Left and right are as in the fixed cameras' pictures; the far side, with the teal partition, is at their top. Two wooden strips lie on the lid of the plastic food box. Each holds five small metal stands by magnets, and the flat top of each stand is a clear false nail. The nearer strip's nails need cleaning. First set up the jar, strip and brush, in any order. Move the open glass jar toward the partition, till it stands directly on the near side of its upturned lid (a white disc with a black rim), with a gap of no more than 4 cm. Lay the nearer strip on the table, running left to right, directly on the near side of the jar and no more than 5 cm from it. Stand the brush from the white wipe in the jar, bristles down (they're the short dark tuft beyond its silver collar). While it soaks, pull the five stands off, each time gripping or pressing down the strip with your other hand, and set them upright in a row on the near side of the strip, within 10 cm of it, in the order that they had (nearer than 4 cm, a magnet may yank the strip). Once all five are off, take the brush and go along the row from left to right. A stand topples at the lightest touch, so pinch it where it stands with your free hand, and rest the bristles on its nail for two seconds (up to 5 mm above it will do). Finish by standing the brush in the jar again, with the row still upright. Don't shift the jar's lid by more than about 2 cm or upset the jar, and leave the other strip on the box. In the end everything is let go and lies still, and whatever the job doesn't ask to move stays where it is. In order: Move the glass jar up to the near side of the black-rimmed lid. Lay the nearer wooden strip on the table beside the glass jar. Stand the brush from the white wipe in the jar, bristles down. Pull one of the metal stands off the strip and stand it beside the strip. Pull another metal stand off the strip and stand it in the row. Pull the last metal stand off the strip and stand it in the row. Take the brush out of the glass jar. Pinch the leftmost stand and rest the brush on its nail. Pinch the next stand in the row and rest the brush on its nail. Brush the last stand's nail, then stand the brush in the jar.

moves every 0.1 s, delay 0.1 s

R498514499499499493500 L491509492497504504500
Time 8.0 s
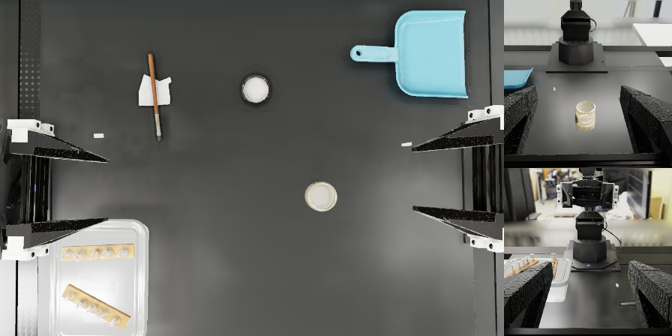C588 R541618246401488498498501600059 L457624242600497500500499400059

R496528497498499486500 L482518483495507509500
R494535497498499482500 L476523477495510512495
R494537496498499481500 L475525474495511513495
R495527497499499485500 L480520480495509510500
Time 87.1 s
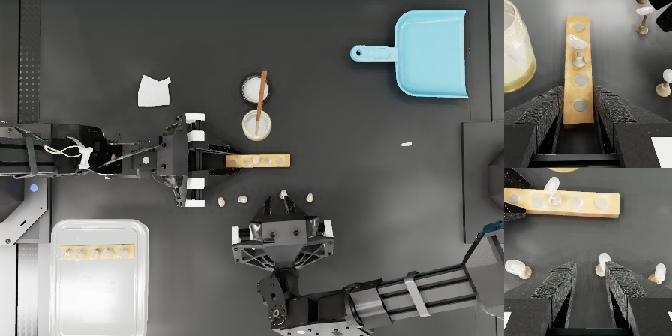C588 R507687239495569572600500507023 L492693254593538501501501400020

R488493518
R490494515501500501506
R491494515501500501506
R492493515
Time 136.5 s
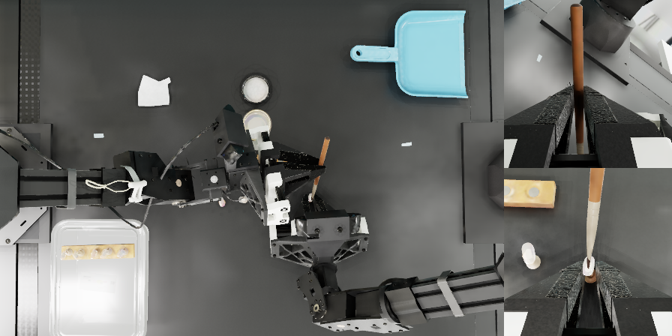C588 R522692239494568573600501507009 L525669251598511516519444420004

L500507503
L500505503
L500504503
L500503503
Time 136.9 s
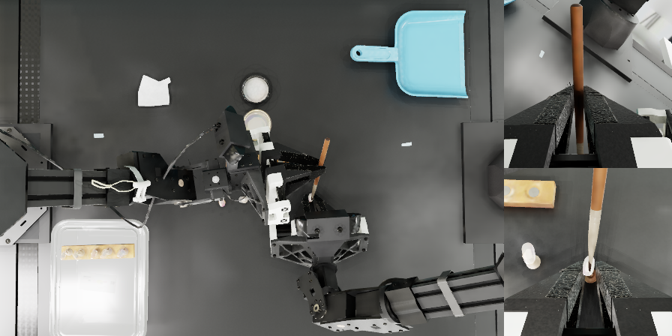C588 R522692239494568573600501507009 L525671251598511516520444419004

L500501503
L500501503
L500502503
L500501503
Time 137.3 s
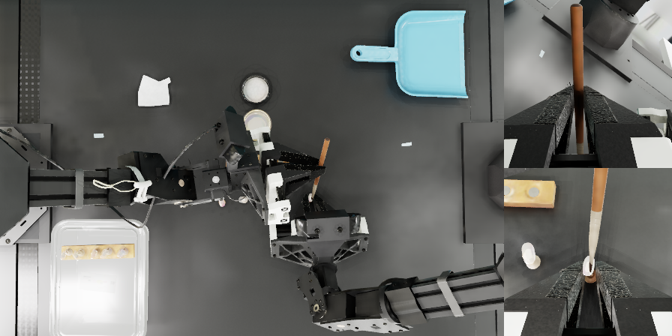C588 R522692239494568573600501507009 L525671251598510516519444420004

L500501503
L500501503
L500501502
L500500503
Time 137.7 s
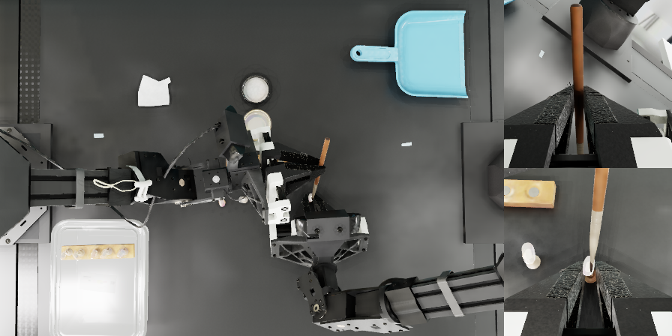C588 R522692239494568573600501507009 L525671251598510516519444420004

hold
hold
hold
hold
hold
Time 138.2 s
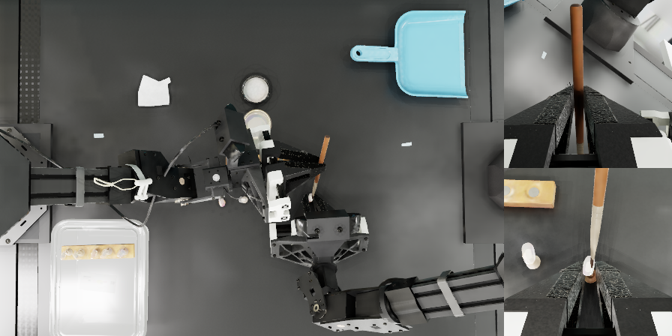C588 R522692239494568573600501507009 L525671252598511517520443420004

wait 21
L499497500
L499494500
L500492499
L500489500
R500500500500500500514 L500489500
R500500500500500500514 L500490500
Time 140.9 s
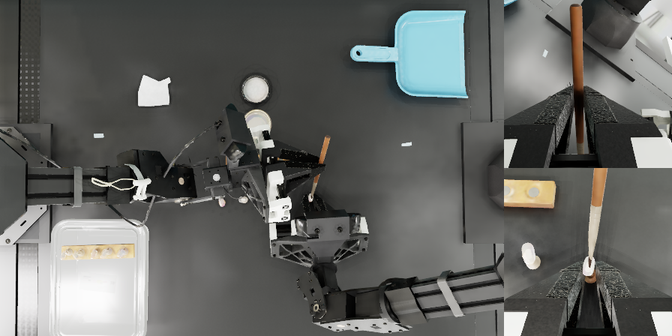C588 R522692239494568573600501507013 L525671251598512516521444420004

R500500500500500500509 L500491500
L500491500
L500491500
L500491500
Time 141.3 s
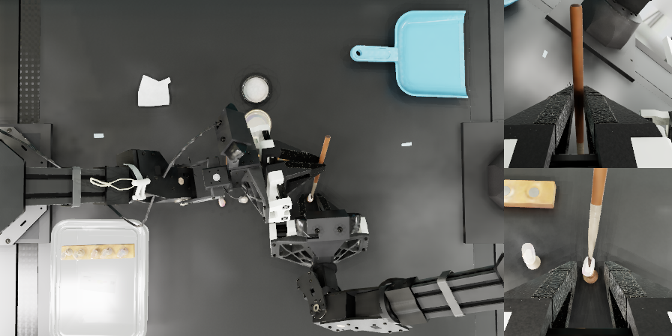C588 R522692239494568573600501507022 L525670252598512517520444420004

R500498490 L495483506
R501496481 L490475513
R500492476 L482480524
R499488473 L477488533
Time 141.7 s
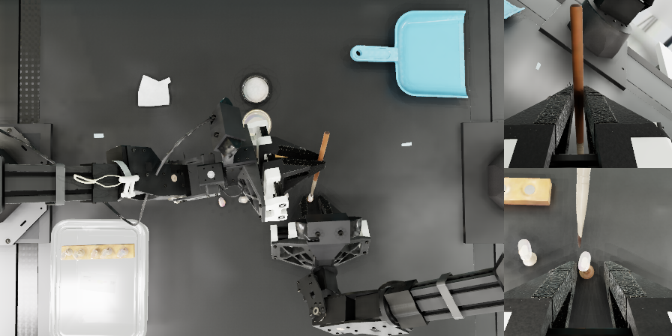C588 R523692236496568573600500506022 L522662254598510516519444419004

R499489477 L478496532
R498483479500499501505 L477498531
R498478480499499501505 L476498530
R498477482 L478498527
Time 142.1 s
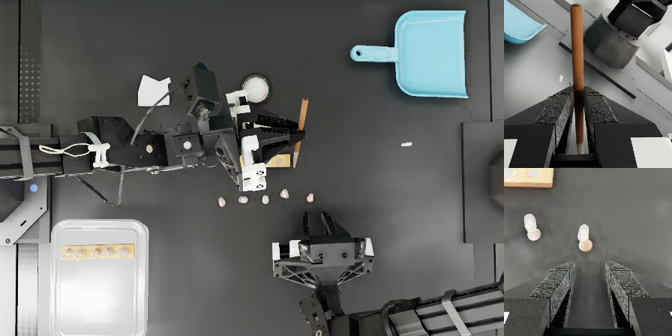C588 R524688231497567574600499505026 L514660265598510516519444420004

R497473480 L479499524503499501497
R497470479 L480498520507498501497
R497476483499499502500 L480497515512496503497
R497485488499499502500 L480496512517494504497
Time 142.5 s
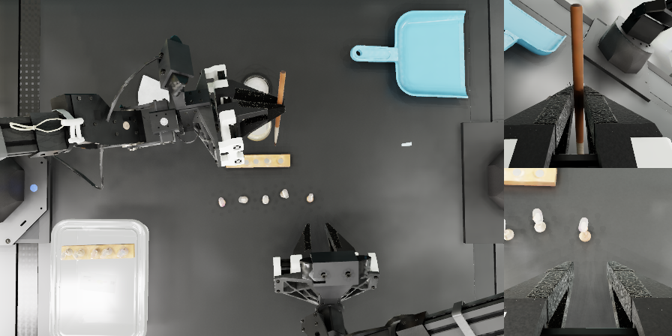C588 R524681227497567574600499505027 L507658273598509520522451416004

R497490492498498502500 L483501508516494503497
R497492493498498502500 L485507505514495503497
R498493493498498502500 L491520502508497503497
R498493494498498502500 L495527498502499502497
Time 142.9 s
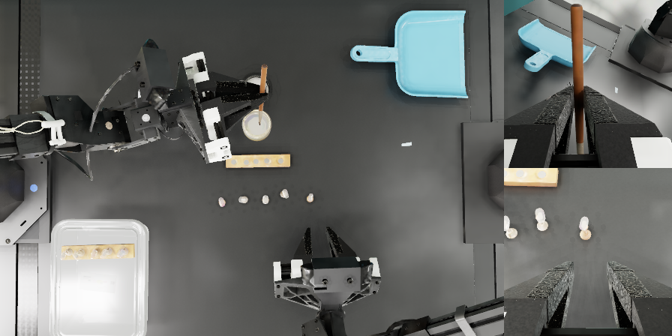C588 R524680226496567574600500505027 L502657276596507528529469409004

R497494494 L498528498
R498496496 L498528498
R499498498 L499528497
L499528497
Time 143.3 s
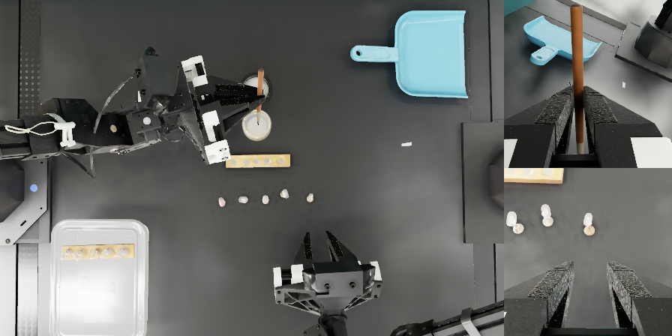C588 R523679225494568573600501507027 L502662276596507528529469410004

L499525498
L499522497
L498521496
L498521497
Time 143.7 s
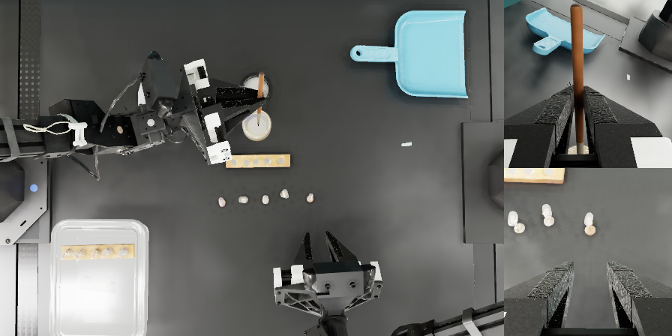C588 R523679225494568573600501507027 L502667277596507529529469410004

L498521496
L498521496
L498519496
L498516497
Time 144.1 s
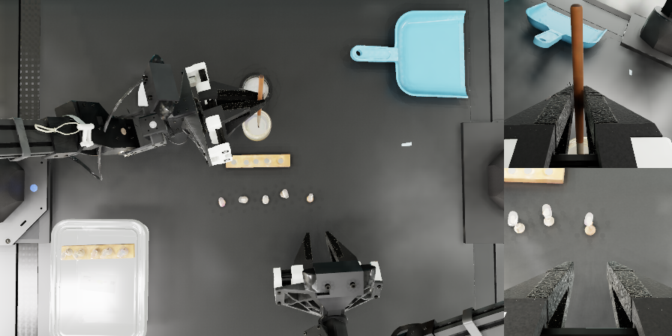C588 R523679225494568573600501507027 L502669276596507528529469410004

L498513496
L498512497
L498512497
L498512498
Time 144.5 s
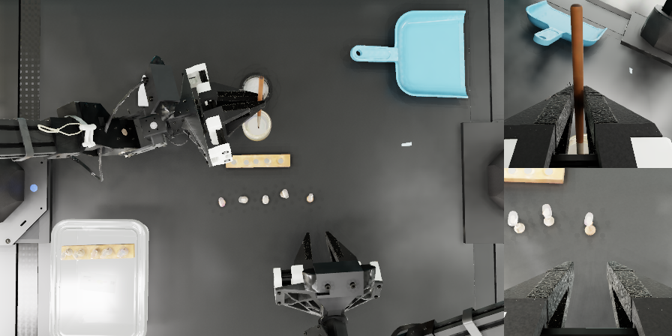C588 R523679225494568573600501507027 L502671276596508528529469410004

L498509498
L499505499
L500503499
L500502500
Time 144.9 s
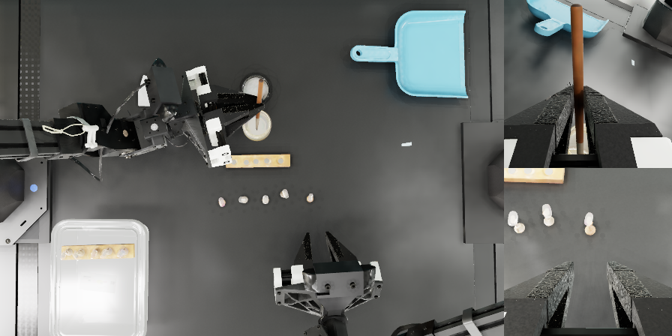C588 R523679225494568573600501507027 L501673276596509528530469410004

hold
hold
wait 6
L500500500500500500540
L500500500500500499540
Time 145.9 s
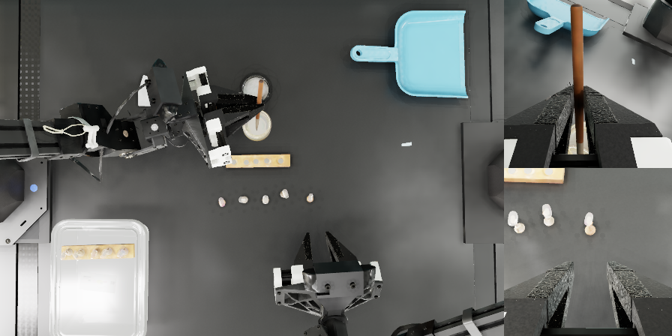C588 R523679225494568573600501507027 L501673275596509528530469410014

L500500500500500500530
L500500500500500500510
hold
hold
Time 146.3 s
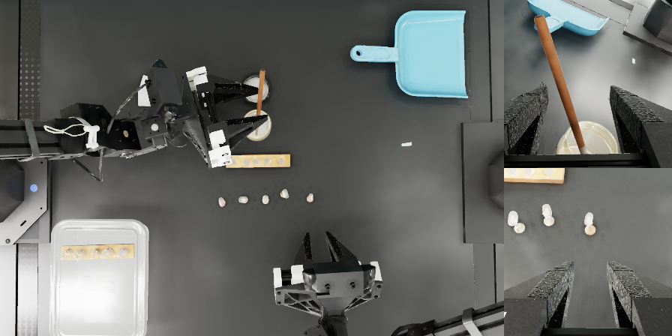C588 R523679225494568573600501507027 L501673275596509528530469410044

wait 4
L489498497
L478497494
L472490492
L471483491
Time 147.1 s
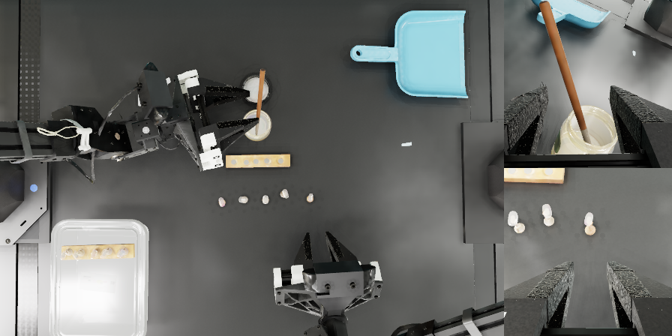C588 R523679225494568573600501507027 L495673274595511528530469410044

L469474489
L468469487
L471469487
L474474489
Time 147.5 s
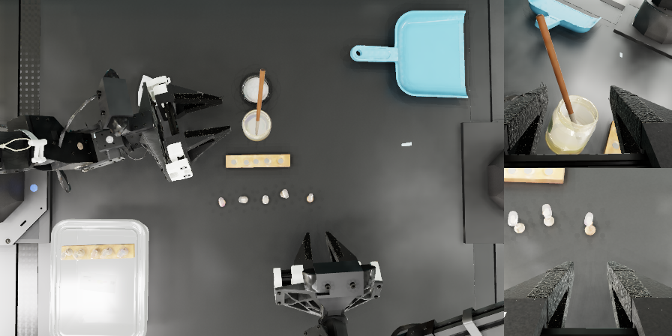C588 R523679225494568573600501507027 L485663269596509528529468410044

L484485493
L492495498
L497501500
hold
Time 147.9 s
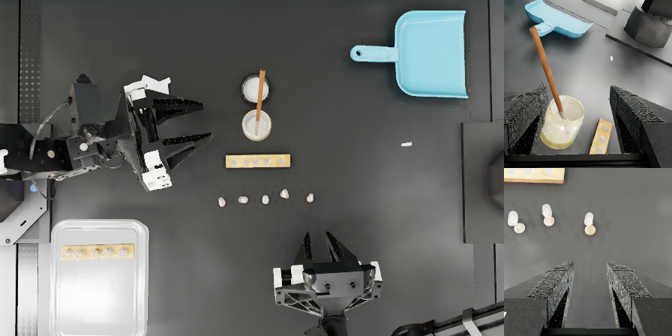C588 R523679225494568573600501507027 L481659267596509528529468410044

hold
hold
hold
hold
hold
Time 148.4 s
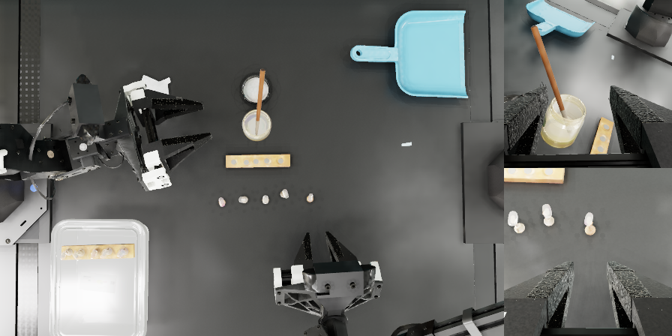C588 R523679225494568573600501507027 L481660267596509528529469410044

hold
hold
hold
hold
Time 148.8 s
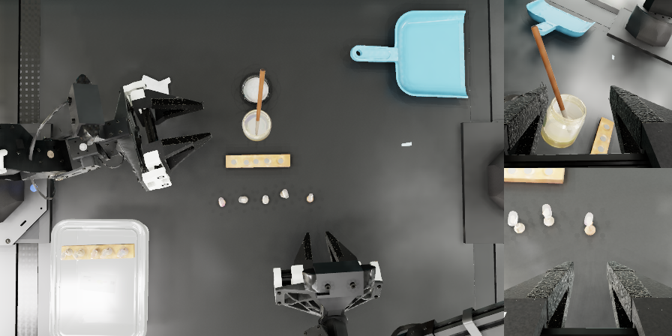C588 R523679225494568573600501507027 L481660267596509528529469410044

hold
hold
hold
hold
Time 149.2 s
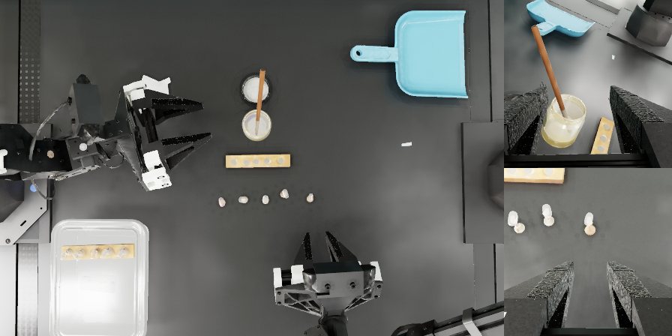C588 R523679225494568573600501507027 L481660267596509528529469410044

hold
hold
hold
hold
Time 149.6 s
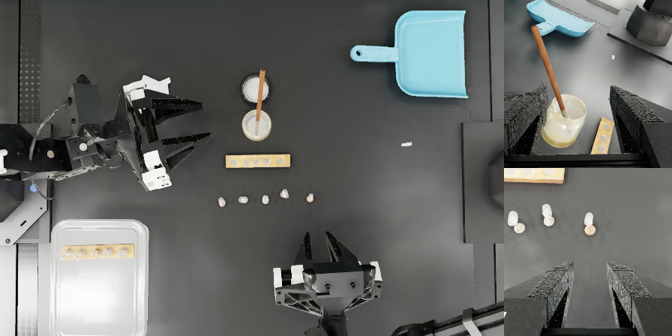C588 R523679225494568573600501507027 L481660267596509528529469410044

done
